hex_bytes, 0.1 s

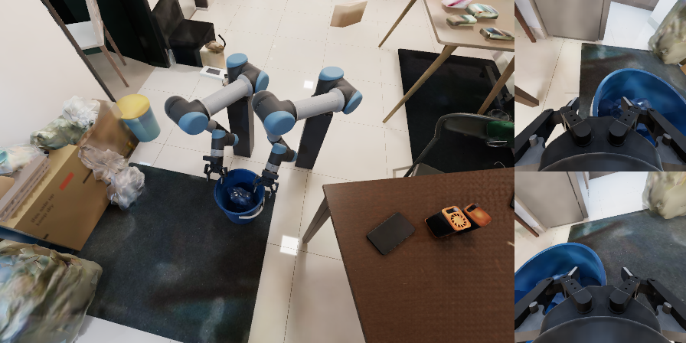R -252 1222 663, -11 67 -73, -94 18 30, 85. L 26 1224 582, -33 70 -63, -94 -17 30, 85. Camera 830, 0 86 51, 100 0 0

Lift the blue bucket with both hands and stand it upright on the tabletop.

7FD80A7FE8048097FF0017FD8087FF8028007F7003
